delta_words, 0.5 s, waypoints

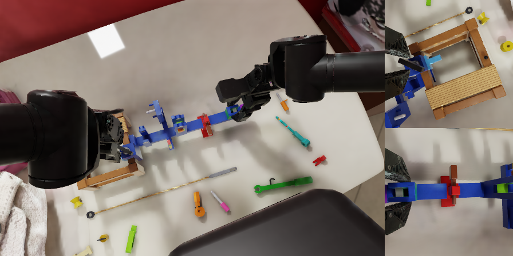R 125 847 266, -27 96 -8, -30 0 96, 30. L -188 723 128, 0 100 -1, 7 1 100, 21. Camera 942, 0 97 24, 100 0 0

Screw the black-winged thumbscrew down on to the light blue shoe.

R right 0 tipaway 0 close 30 L right 4 away 2 ccw 55 close 1
